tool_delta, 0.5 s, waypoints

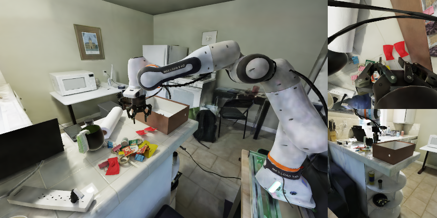R -130 379 647, 0 100 0, 92 0 38, 62. Camera 471, 1 42 91, 100 -2 0

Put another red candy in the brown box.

R494503585500500481495
